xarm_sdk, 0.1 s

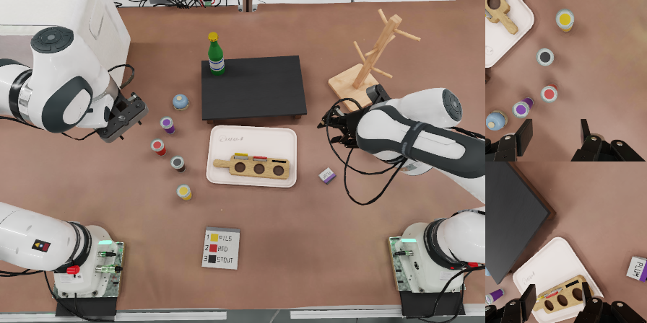R 310 -215 192, 23 44 -87, -57 -66 -49, 58. L 298 348 262, 1 1 -100, -70 71 0, 58. Camera -96 26 1037, 35 1 -94, -1 -100 -2
right.set_servo_cartesian([309.5, -215.3, 191.6, -150.4, 5.6, -37.3])
right.set_gripper_position(559)
left.set_servo_cartesian([298.0, 347.7, 262.1, -179.7, 0.9, -135.3])
left.set_gripper_position(566)

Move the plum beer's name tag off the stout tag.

right.set_servo_cartesian([303.9, -227.6, 172.5, -152.6, 9.8, -52.3])
right.set_gripper_position(561)
left.set_servo_cartesian([299.9, 345.6, 261.1, -180.1, 0.5, -135.4])
left.set_gripper_position(559)
